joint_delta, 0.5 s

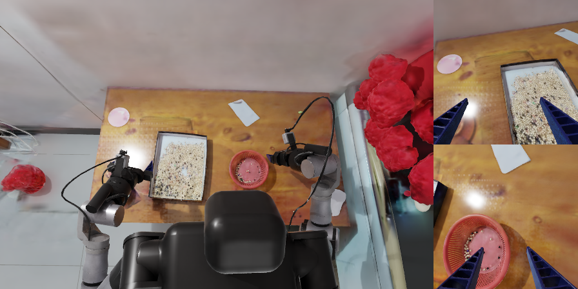R joints -11 -25 -14 -120 -49 95 -89, 377 -242 137, 45 37 -81, 23 -93 -29, 60. L joints 25 37 27 -142 57 58 96, 346 322 228, 79 -22 -57, -26 -97 1, 103. Camera 77 31 1231, 31 -2 -95, -3 -100 1

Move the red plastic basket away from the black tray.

R495447526566433485501492
